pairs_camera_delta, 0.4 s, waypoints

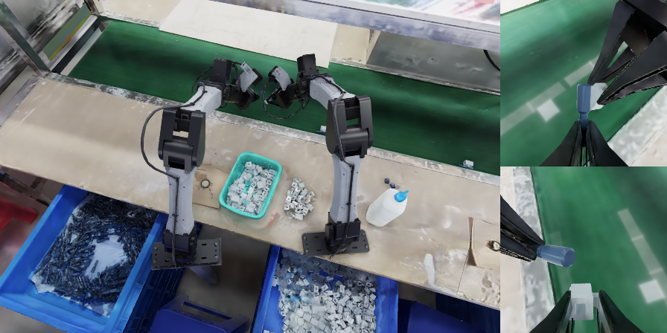R 77 -252 1038, -68 2 73, 52 -69 50, 20. L 19 -253 1014, 69 -10 72, 56 70 -44, 7. Camera 889, 0 -46 -89

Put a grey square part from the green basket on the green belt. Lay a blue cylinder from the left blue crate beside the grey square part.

R: position x=+27 y=-22 z=+21 rotation rx=-8.4 ry=+14.9 rz=+14.8 grip=-20 | L: position x=-16 y=-7 z=+63 rotation rx=-7.1 ry=-15.1 rz=-6.6 grip=-7
